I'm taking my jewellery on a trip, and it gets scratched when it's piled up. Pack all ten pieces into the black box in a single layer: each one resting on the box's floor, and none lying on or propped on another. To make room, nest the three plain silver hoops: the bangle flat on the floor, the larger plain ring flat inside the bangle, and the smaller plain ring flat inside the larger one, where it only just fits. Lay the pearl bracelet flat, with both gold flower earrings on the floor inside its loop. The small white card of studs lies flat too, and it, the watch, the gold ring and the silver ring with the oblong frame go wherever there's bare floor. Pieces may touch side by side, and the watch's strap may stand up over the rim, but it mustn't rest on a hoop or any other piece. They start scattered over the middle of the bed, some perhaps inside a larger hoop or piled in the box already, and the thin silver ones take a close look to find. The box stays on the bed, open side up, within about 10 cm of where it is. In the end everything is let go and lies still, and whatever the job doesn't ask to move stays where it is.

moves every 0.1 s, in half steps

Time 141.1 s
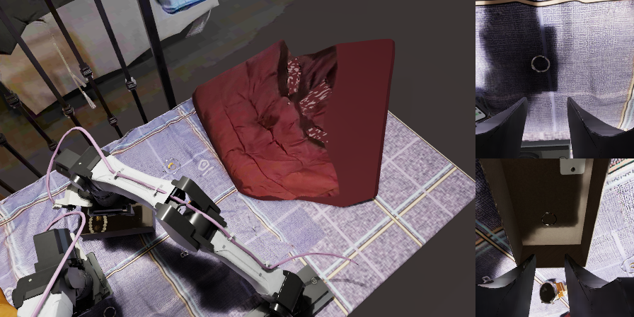C559 R429724344491599505486494599030 L424715284488597520583499555041

R483510500502492504500 L490522480502488504500
R486498499501494506500 L488508486504492505500
R494496495 L488500486504492505500
R495496494 L488496489502494507500
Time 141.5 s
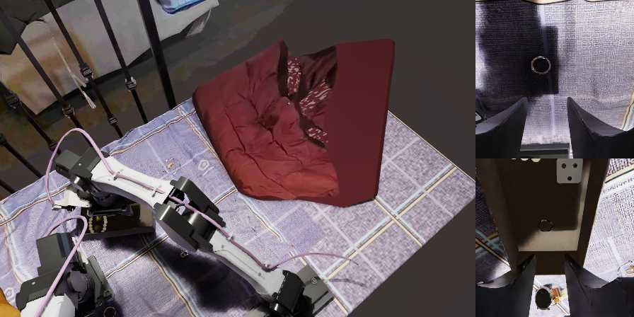C559 R428725345489599506485493599030 L425718283488597519582499557041

R495496494 L488494489502494507500
R495496494 L488496489504494505500
R495496494 L490496490504494505500
R496496492 L490496490504494505500
R496496492 L491494488504494505500
R496496492 L491494488502494504500
R496496492 L491494488502496504500
R496496492 L490494490504496505500
R495496494 L491494488504496505500
R498496496 L491494488504494505500
